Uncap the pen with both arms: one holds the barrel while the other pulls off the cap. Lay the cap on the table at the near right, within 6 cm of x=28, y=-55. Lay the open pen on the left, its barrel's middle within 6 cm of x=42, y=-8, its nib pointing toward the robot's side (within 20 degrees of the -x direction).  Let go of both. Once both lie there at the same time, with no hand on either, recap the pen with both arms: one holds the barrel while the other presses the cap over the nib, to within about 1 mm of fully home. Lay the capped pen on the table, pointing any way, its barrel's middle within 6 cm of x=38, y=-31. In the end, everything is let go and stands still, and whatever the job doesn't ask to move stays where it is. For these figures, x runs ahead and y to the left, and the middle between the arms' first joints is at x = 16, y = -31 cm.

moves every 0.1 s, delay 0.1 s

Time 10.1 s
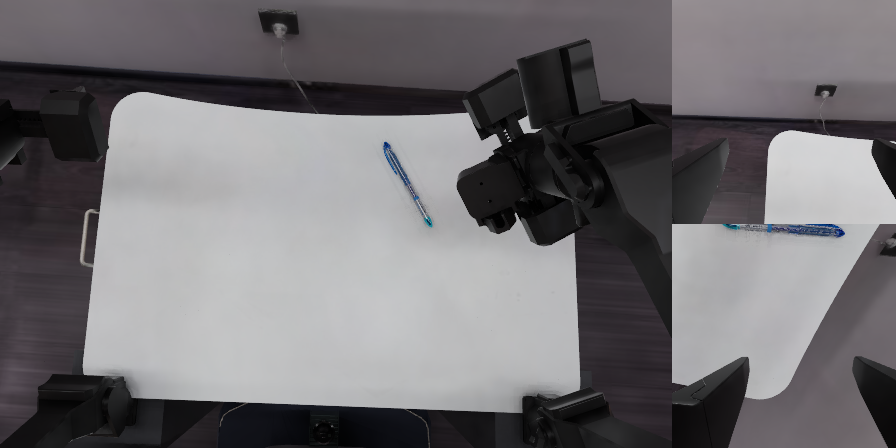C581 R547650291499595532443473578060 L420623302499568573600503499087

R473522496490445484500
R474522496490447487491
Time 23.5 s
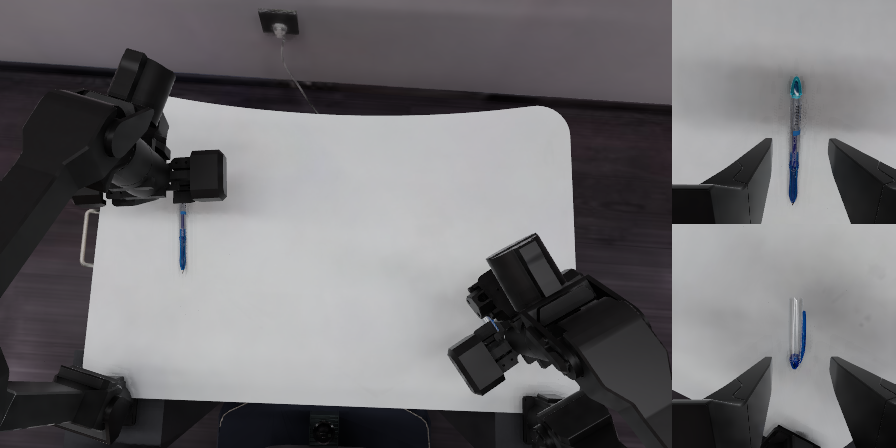C581 R554673239499600496584503554035 L440673284498600497600503505033

R499505500 L500505500
R499510500 L500511500
R499518499500501500500 L500519500
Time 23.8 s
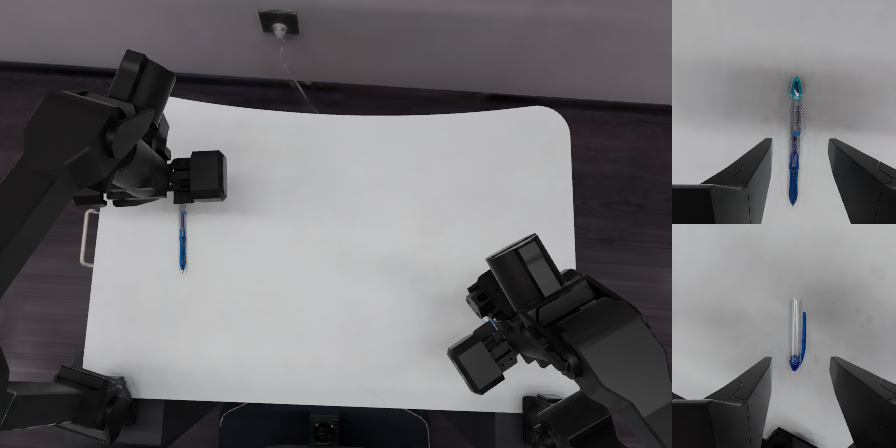C581 R554674239499600496584503554035 L440674284498600498600502505033

R500524499 L500525499500501500500
R500525500 L500527499
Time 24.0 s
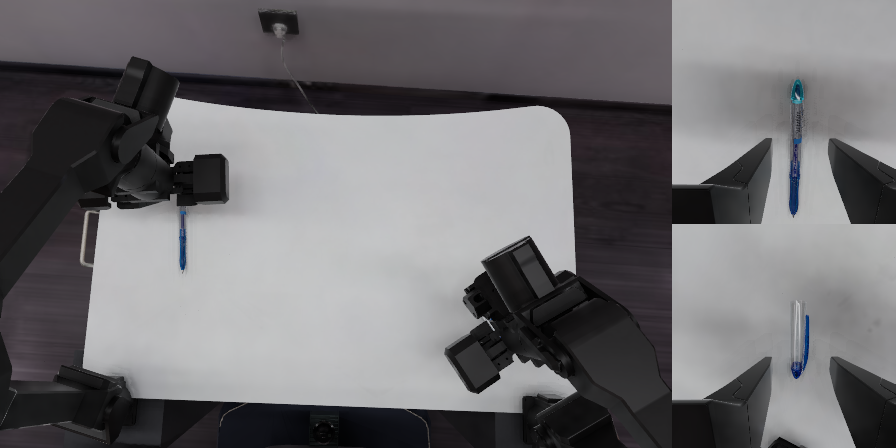C581 R554678239499600496584503554035 L440678284498600498600502505033

R500523501 L501526500
R499516500 L500518501
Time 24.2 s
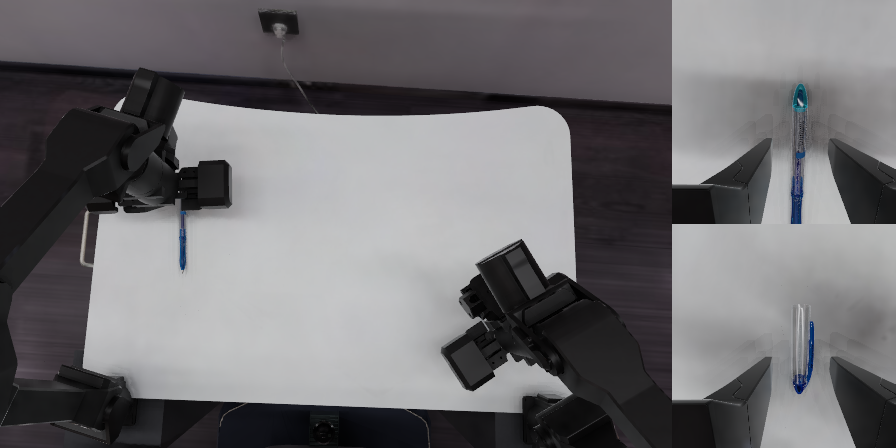C581 R554683238499600496585503553035 L440683284498600498600502505033

R500509500 L500511500
R500505500 L500506500
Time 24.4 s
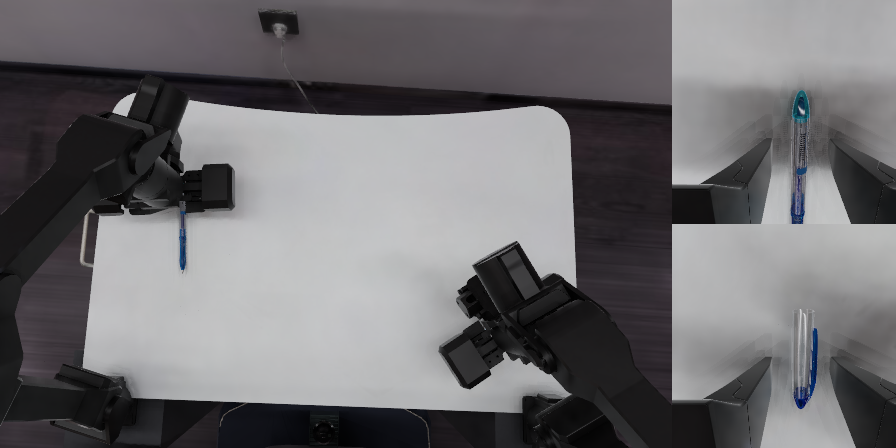C581 R554686238499600496585503553035 L440686284498600498600502505033

R500504501 L500505500
R500502500 L500503500
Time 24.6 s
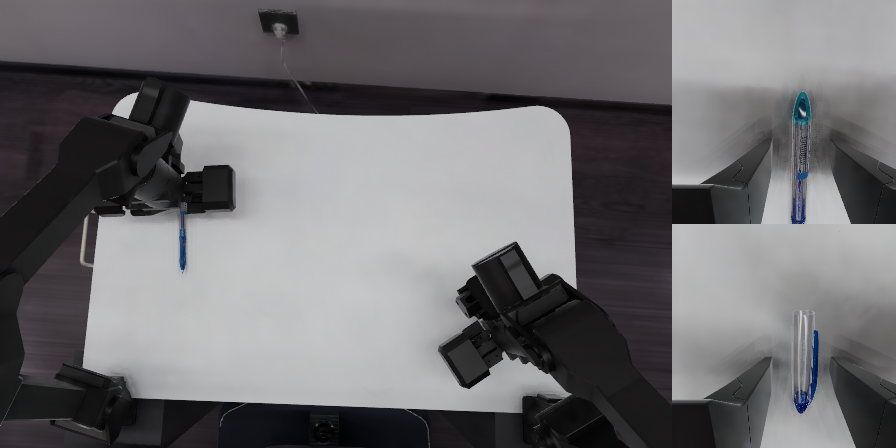C581 R554687238499600496585503553035 L440687284498600498600502505033

R500502499 L500503500
R500503499 L500503499
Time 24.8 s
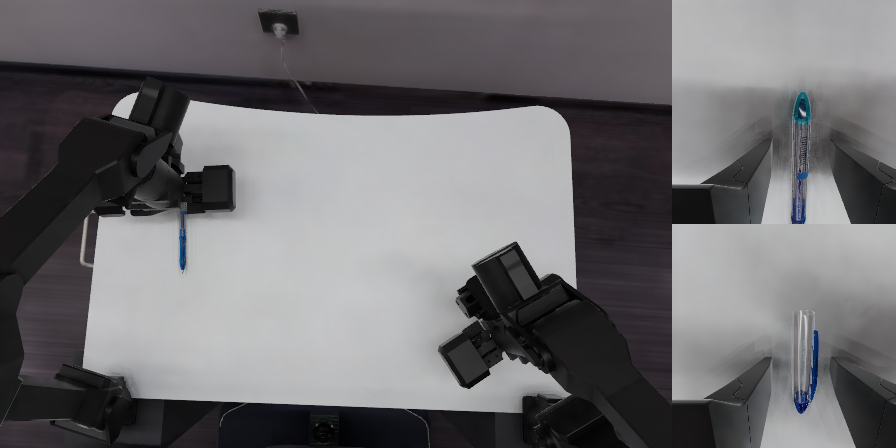C581 R554687238499600496585503553034 L440687284498600498600502505033

R500502500 L500502500
R500502500 L500502500
R501502499 L500503499
R501502499 L500502500
L500503499
R500502500 L500502500
R500502500 L500503499
L500502500
L500503499
L500502500
L500503499
L500502500
R500501500 L500501499
R500500500
R500500500500501500492 L500499500500500500493
R500500499500501500492 L500498500500500500493
R500499499500500500469 L500499500500500500472
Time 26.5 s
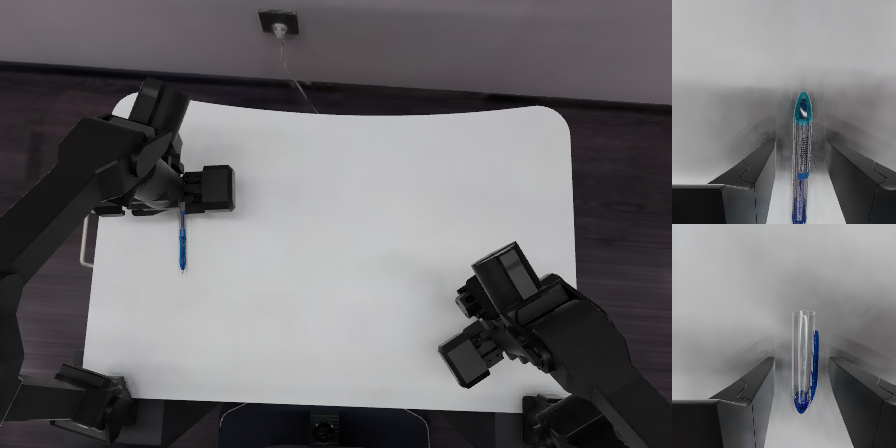C581 R554687238499600495585503553026 L440687284498600498600503505026

R499497501501500500479 L500500500500500500477
R500498500501500500488 L500501500500500500487
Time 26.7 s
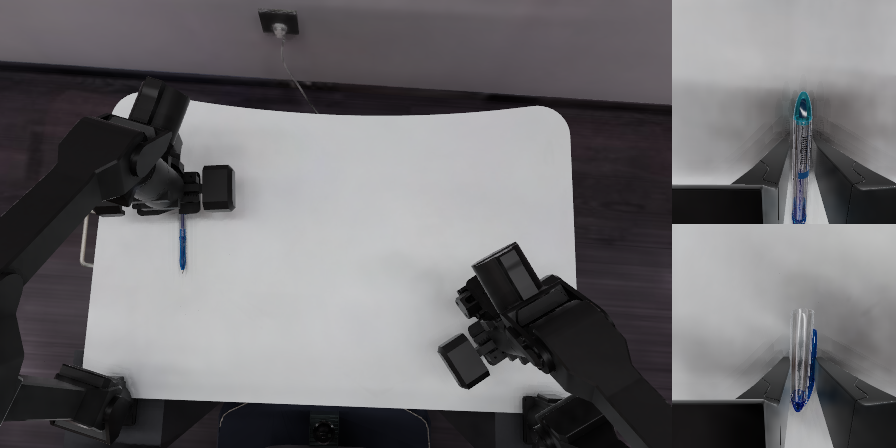C581 R554687238499600495585504553013 L440687284497600498600503505010

R500499501501500500489 L500500500500500500494
R500500501500500500489 L500500500500500500494
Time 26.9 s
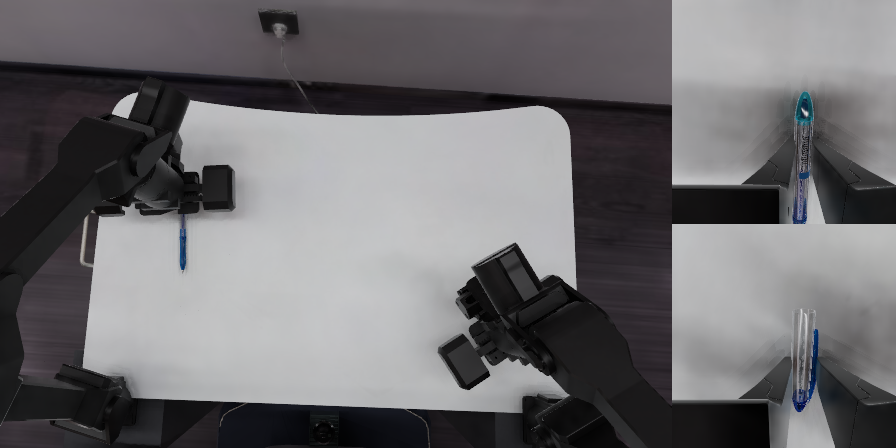C581 R554686238499600496585503553012 L440687284497600498600503505007

R500500500500500500489 L500500500500500500494
R500495500 L500495500
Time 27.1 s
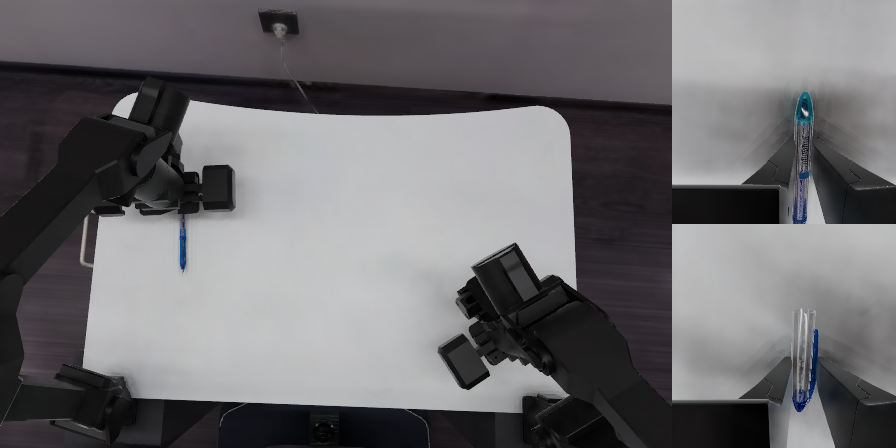C581 R554686238499600496585503553012 L440687284497600498600503505007

R500490500 L500491500
R496481502 L503482500501499499494
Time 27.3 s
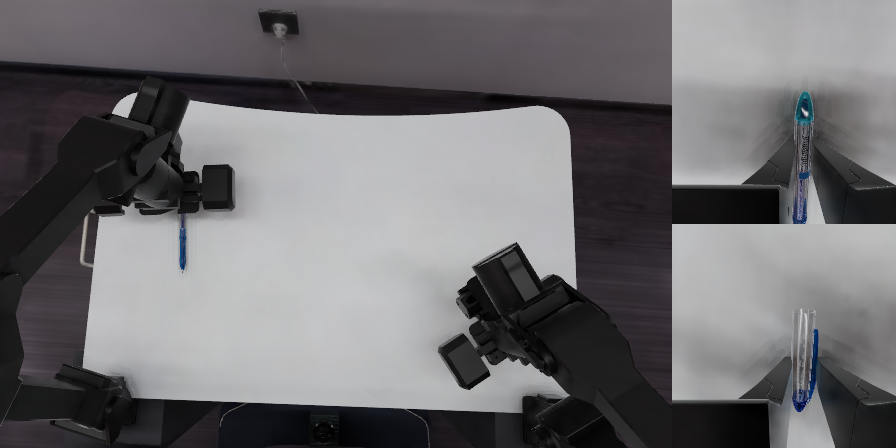C581 R554685238499600496585503553012 L440686284497600498600503505007

R493475503 L507475499502499499494
R480468506498498502490 L521469498508494494494
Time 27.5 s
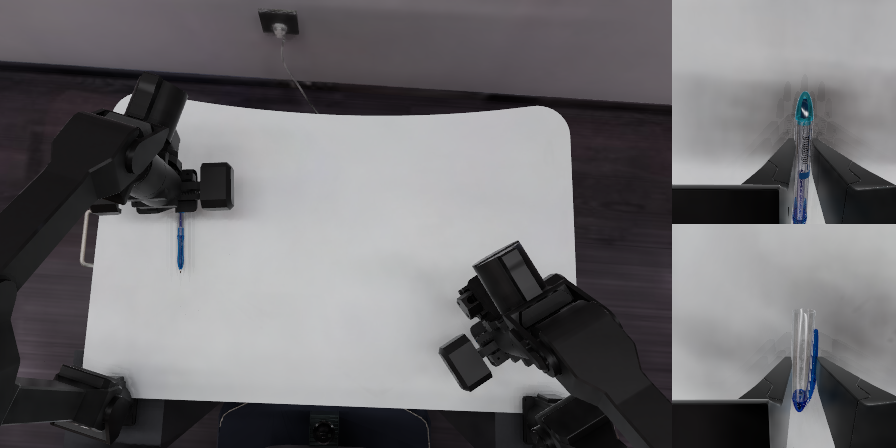C581 R553681238499600496585503553012 L440682284498600498600502505007

R468465509497497504490 L533467496514489489494
R457469512496495506490 L547470495519482480494
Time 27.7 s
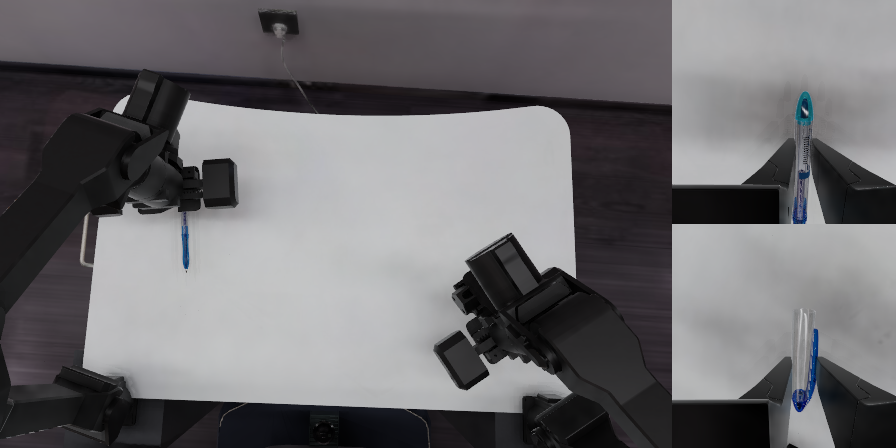C581 R549675240498600494584505554012 L445676283502600505599498510007

R451474514495494507490 L554474495523479474494
R448480515494493507490 L558481495521479467494
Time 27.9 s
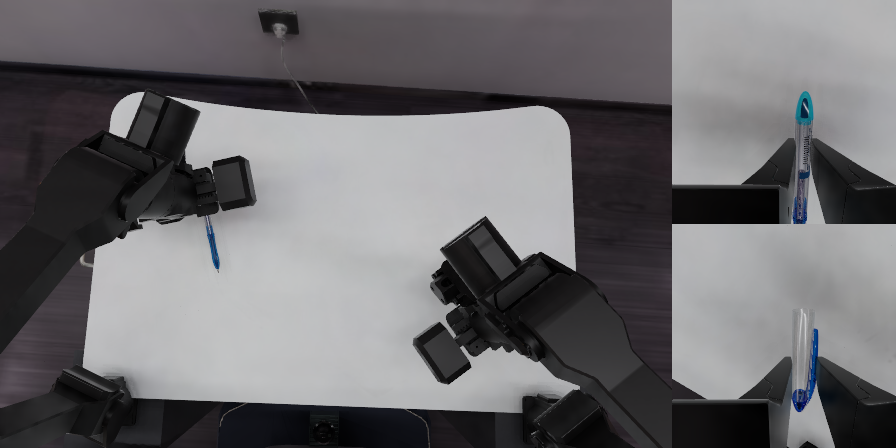C581 R539669243494599491582510557012 L455670282514597521596482521007

R448485514494493507490 L558484494519480464494
R453488513495493507490 L556487494515484461494
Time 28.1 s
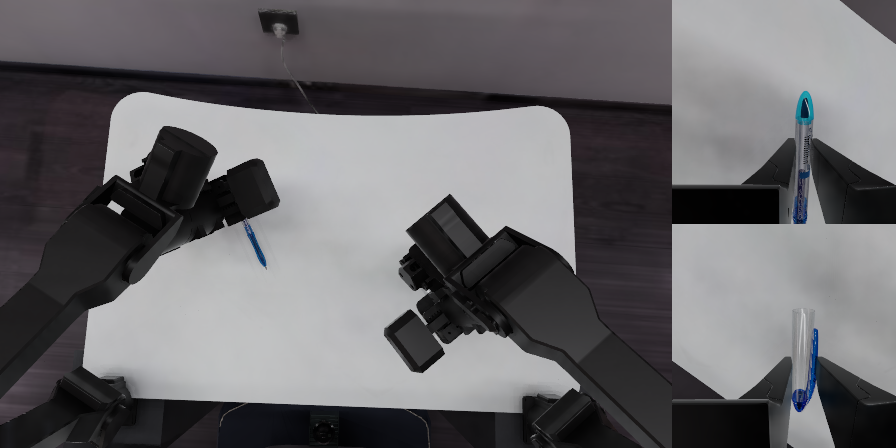C581 R529665246489599487578517560012 L467667282530587539585457531007

R457489512495494507490 L556485494513487459494
R471492509496496505490 L542488496509491464494
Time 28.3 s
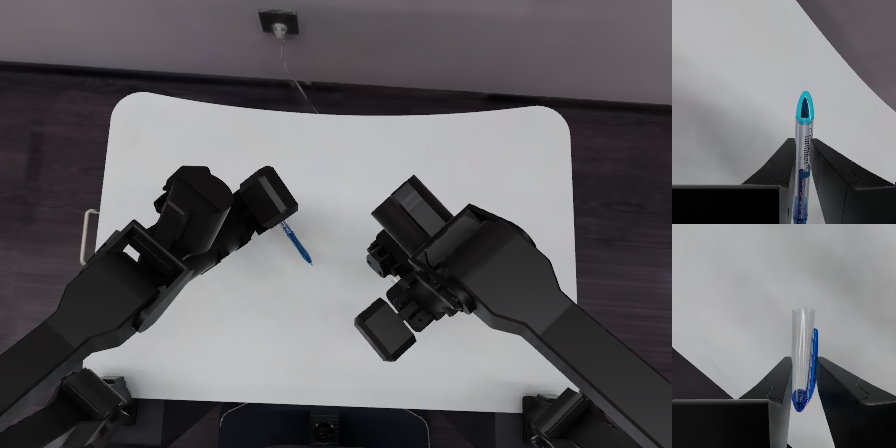C581 R520663249485597483575523563012 L478665281546572552567433534007

R483495505497496504490 L533491495506495469494
R494498502 L517494499504497480494
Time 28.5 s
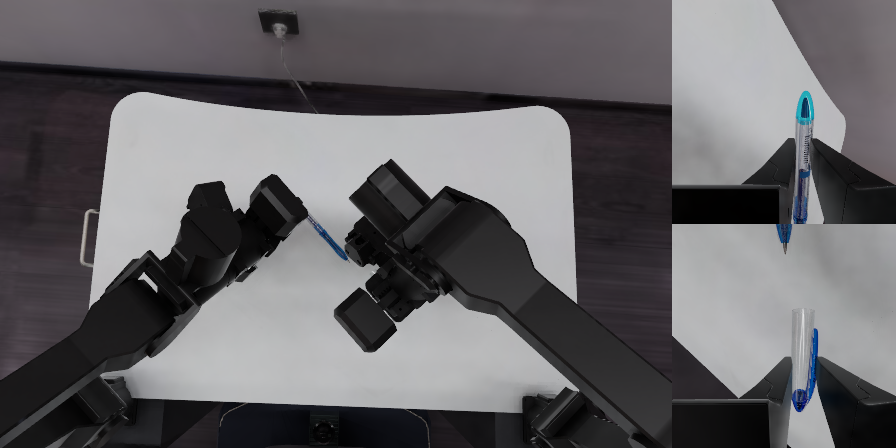C581 R514662250482596479572527564012 L487663280558556559546417533007

R498499501 L508497499502499490494
hold
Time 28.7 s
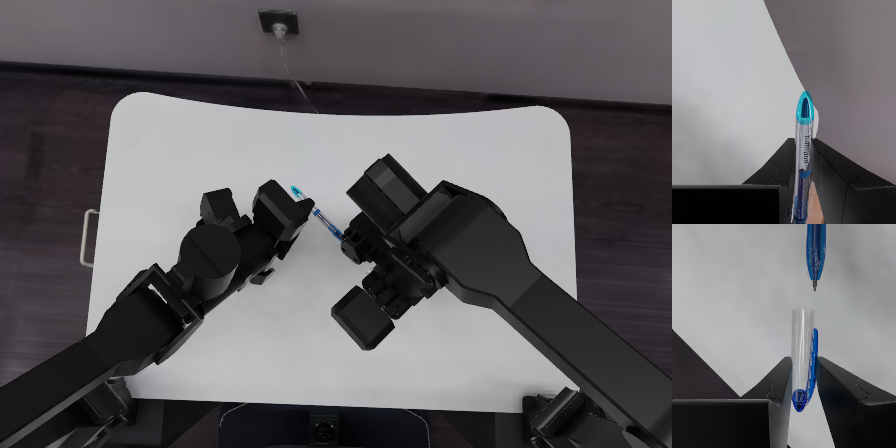C581 R514661251481596478571529565012 L490662280564547561535412531007

hold
hold
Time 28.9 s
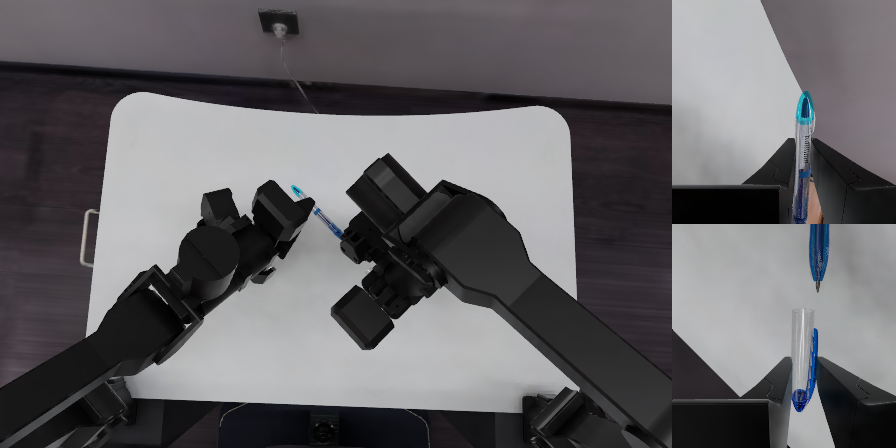C581 R513661251481596478570529565012 L490662280564546562534411531007

hold
R501501501
R503502502501499500490
R501503506501498501490
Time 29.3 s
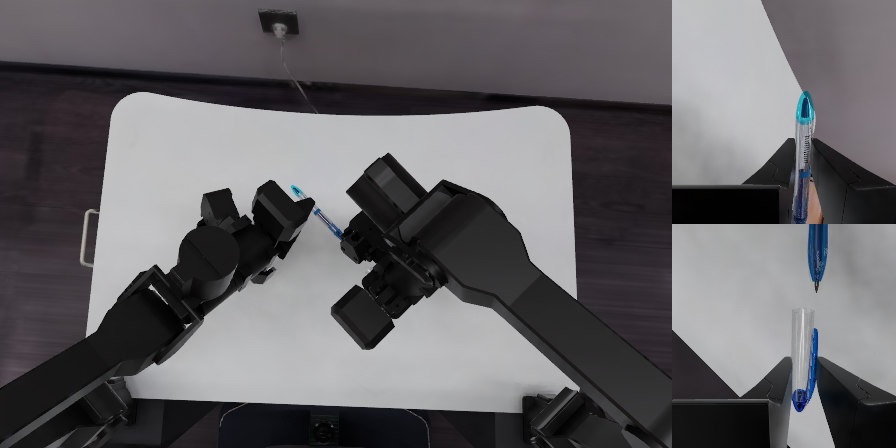C581 R514662251481596478571528565012 L490662280564546562534411531007

R498502509502498501490
R491501512
